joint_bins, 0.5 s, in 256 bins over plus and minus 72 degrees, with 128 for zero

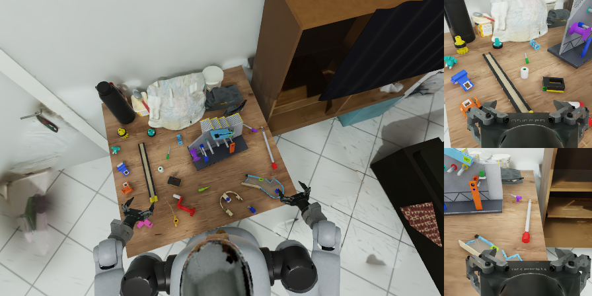R joints -120 73 70 135 19 -32 -36, 304 -340 124, 79 21 -58, 26 -97 1, 102. L joints 130 -71 -73 -135 -27 31 31, 291 342 111, 76 -22 -61, -27 -96 1, 102. Camera 78 -21 1264, 36 -2 -93, -8 -100 -1

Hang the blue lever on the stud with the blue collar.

128 128 128 128 128 128 128 255 127 165 117 159 109 127 155 87
